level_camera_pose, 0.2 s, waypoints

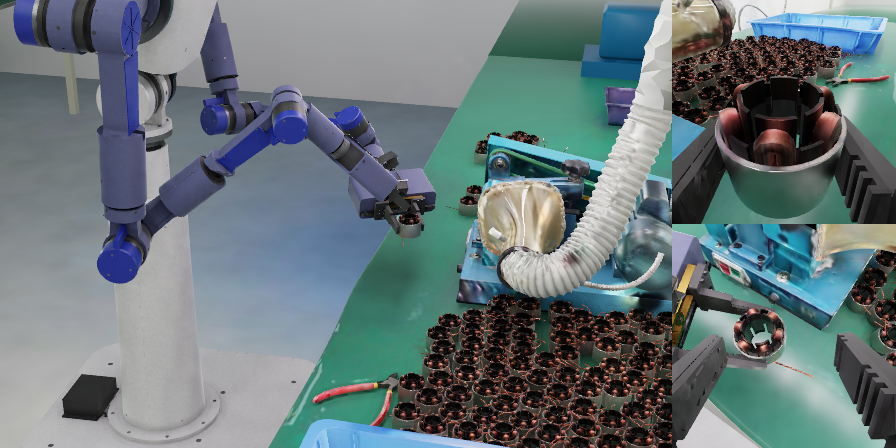R 106 644 1580, 66 71 26, 37 0 -93, 50. L 133 712 1617, 24 22 -94, -97 1 -25, 39. Base. Camera 842, 0 40 92, 100 0 0
R527661645566571526537500407050 L533678654524522406403501475039 B500500500

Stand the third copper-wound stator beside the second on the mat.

R526659643566570526536500407050 L533678654524522406403501475000
